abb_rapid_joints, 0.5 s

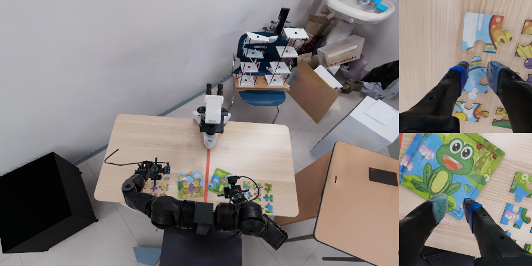R joints -17 42 -34 115 29 -29 -43, 197 -133 95, 49 11 -87, 23 -97 1, 20. L joints -36 -53 71 58 0 -44 -1, 263 277 32, 10 -20 -98, -99 -9 -9, 20. Camera -101 25 1319, 46 3 -89, 7 -100 1
T_ROB_R: MoveAbsJ [-16.8,41.8,-33.6,114.7,28.6,-29.5,-42.7], vmax, fine, tool0;
T_ROB_R: g_MoveTo 20.1;
T_ROB_L: MoveAbsJ [-36.2,-53.1,71.2,58.4,-0.2,-44.3,-0.7], vmax, fine, tool0;
T_ROB_L: g_MoveTo 20.0;

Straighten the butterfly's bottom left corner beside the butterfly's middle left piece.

T_ROB_R: g_MoveTo 21.0;
T_ROB_L: MoveAbsJ [-18.9,-54.7,57.3,99.8,-42.9,-1.8,49.0], vmax, fine, tool0;
T_ROB_L: g_MoveTo 39.6;
